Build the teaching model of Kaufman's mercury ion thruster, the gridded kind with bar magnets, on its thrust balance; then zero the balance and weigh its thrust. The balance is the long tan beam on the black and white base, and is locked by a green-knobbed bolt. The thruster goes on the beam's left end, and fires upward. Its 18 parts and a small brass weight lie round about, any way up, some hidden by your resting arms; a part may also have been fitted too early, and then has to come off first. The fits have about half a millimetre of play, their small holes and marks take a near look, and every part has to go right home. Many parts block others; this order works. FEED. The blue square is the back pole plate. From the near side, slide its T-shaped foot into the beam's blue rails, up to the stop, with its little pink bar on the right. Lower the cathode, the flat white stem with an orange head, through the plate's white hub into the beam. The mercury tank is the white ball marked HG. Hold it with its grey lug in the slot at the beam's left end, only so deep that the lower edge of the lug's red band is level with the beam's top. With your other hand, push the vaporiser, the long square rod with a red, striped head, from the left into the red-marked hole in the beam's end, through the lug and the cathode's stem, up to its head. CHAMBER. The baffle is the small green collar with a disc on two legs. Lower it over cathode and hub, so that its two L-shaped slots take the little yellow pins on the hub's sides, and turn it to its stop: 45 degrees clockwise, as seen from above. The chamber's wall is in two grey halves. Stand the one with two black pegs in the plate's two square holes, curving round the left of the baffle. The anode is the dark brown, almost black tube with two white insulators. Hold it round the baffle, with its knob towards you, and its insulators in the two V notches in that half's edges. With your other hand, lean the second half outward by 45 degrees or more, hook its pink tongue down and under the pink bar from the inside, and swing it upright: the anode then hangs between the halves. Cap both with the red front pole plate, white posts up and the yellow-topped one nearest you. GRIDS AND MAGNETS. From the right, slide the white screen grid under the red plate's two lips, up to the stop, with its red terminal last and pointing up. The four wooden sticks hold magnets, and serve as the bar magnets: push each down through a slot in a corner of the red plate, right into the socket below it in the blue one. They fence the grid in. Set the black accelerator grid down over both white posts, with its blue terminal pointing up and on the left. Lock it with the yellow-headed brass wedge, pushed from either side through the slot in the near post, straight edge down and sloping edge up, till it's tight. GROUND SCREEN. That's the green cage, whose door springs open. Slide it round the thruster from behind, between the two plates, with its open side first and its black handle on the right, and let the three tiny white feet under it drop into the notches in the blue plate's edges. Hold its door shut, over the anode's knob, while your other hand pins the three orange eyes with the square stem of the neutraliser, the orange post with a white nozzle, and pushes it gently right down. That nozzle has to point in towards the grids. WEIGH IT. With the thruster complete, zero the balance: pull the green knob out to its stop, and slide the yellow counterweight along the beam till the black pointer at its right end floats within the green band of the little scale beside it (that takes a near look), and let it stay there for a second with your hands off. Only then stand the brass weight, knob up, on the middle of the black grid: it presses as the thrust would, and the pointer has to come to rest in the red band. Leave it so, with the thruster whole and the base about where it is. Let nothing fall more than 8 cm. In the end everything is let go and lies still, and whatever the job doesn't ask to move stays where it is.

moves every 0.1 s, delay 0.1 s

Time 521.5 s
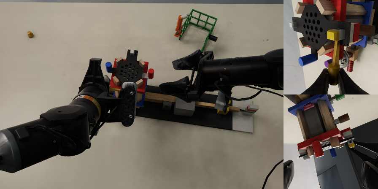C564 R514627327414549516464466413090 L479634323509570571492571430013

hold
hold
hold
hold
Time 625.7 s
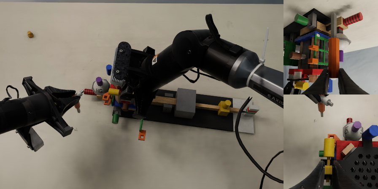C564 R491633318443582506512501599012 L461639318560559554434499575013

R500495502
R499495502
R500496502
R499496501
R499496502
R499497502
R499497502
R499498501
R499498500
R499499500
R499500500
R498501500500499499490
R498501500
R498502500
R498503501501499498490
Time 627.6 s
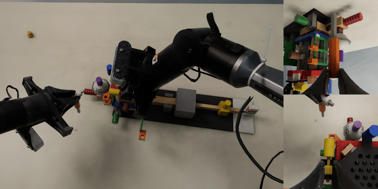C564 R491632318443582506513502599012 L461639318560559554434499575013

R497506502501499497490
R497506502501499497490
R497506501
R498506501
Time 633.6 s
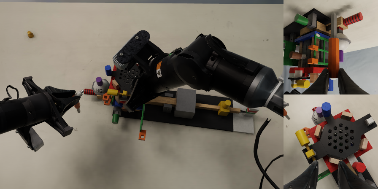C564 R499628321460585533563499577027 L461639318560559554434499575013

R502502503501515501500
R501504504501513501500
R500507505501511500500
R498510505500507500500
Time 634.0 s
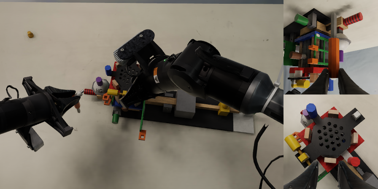C564 R500628322466585541576499565027 L461639318560559554434499575013

R495513504500504500500
R494512503
R495509501
R496507500
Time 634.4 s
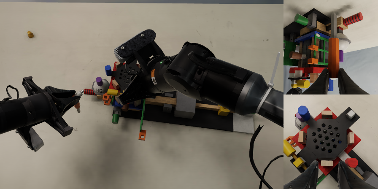C564 R500629324469585543580499561027 L461639318560559554434499575013

R496507500
R496507500
R496507500
R497506499
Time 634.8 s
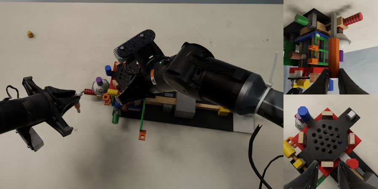C564 R500630324469585543579499561027 L461639318560559554434499575013

R499504499
R500502500
R500501500
hold
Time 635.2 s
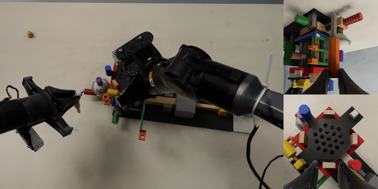C564 R499631324469585543579498561027 L461639318560559554434499575013

hold
R500502502
R499505503
R498508504
R497509505
R497508504
R498507504
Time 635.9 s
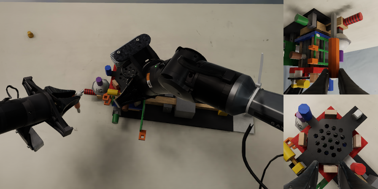C564 R498634324468585542579498562027 L461639318560559554434499575013

R499504503
R500502503
R501500502
R501499502
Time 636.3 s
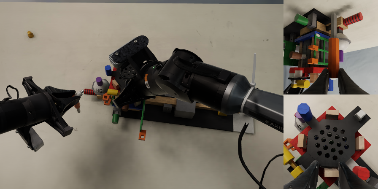C564 R497635325468585542578498562027 L461639318560559554434499575013

R502499502
R502499502
R501499501
R501499501
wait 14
R500500500500500500495
R500500500500500500495
hold
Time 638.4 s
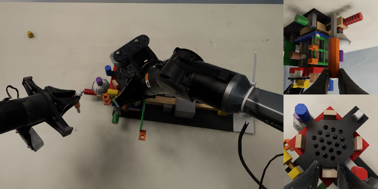C564 R498635325469585542579498562024 L461639318560559554434499575013

hold
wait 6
R500500500500500500495
R500500500500500500495
R500500500500500500495
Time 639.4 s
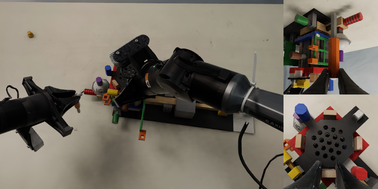C564 R498635325469585542579498562019 L461639318560559554434499575013

R500500500500500500495
R500500499500500500495
R499500499500500500495
R499500500500500500495
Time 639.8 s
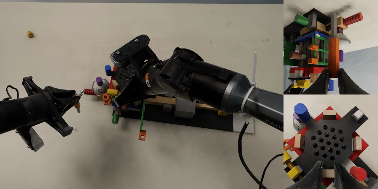C564 R498635325469585542579498562017 L461639318560559554434499575013

R500500500500500500509
hold
hold
hold
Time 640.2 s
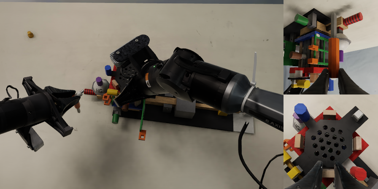C564 R498635325469585542579498562017 L461639318560559554434499575013

R499499499500500500507
hold
R500498500
R500497500
R500498500
R500498500
R500498500
R500498500
R500498500
hold
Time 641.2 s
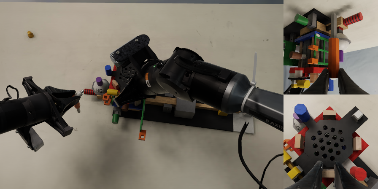C564 R498635325469585542579498561017 L461639318560559554434499575013

hold
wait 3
R499500499
R499500499501500499500
hold
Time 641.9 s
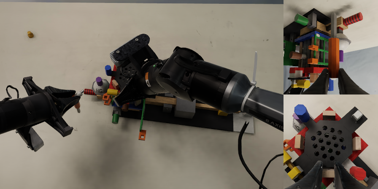C564 R498635325469585543579498561017 L461639318560559554434499575013

R499500499501500498500
R500500499501500498500
hold
R499501500501500498500
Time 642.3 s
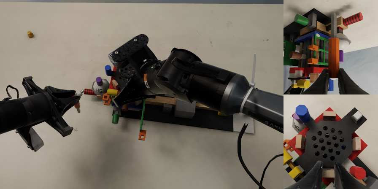C564 R498634325470585544579496561017 L461639318560559554434499575013

hold
hold
R500503500
R500503500
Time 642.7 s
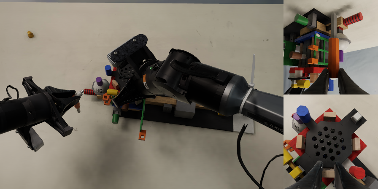C564 R498634325471585545579495561017 L461639318560559554434499575013

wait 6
R500501500
R500502500
R500502500
R500503500
R500503500
R500503500
